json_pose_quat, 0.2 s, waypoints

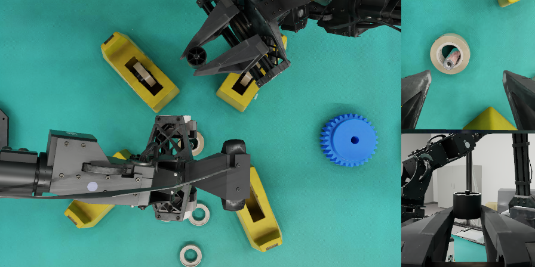R 106 18 241, -54 75 38, 81 59 -1, 22. L -30 38 93, 8 -23 -97, -100 0 -8, 65. Camera -1 13 722, 2 0 -100, 1 -100 0
{"right": {"position": [0.106, 0.018, 0.241], "rotation": [0.742, -0.254, -0.493, -0.375], "gripper": 0.022}, "left": {"position": [-0.030, 0.038, 0.093], "rotation": [0.054, 0.700, -0.704, 0.109], "gripper": 0.065}}

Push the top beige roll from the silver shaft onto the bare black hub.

{"right": {"position": [0.108, 0.019, 0.243], "rotation": [0.742, -0.251, -0.494, -0.379], "gripper": 0.000}, "left": {"position": [-0.006, 0.039, 0.083], "rotation": [0.082, 0.708, -0.697, 0.074]}}
